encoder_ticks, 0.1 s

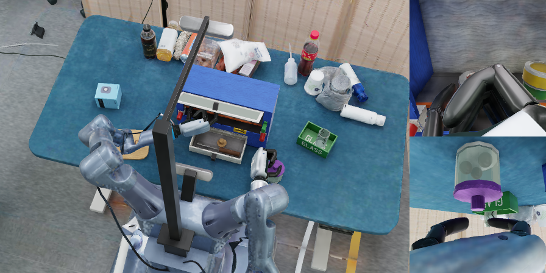R joints -49 -127 40 -103 11 -18 -264, 323 -243 97, 51 -64 -58, 78 62 0, 26, tips -2 95 117, -15 118 145, -20 78 90, -37 80 83, -54 81 72. L joints -47 -108 -2 -47 112 76 91, 455 63 142, 99 -3 -15, -3 -100 0, 63, tips 3 86 134, 18 137 152, 19 79 82, 36 83 73, 54 83 67. Camera -562 -215 1787, 47 13 -87, 26 -96 0
1495,598,2506,874,2168,1841,-956,26,-2,95,117,-15,118,145,-20,78,90,-37,80,83,-54,81,72,1516,825,2021,1513,3319,2911,3079,63,3,86,134,18,137,152,19,79,82,36,83,73,54,83,67

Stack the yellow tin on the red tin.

1495,598,2506,874,2168,1841,-956,32,-2,95,116,-15,118,145,-20,78,90,-37,80,83,-54,81,72,1548,857,2029,1413,3322,2901,3149,71,2,86,134,18,137,152,19,79,82,36,83,73,54,83,67
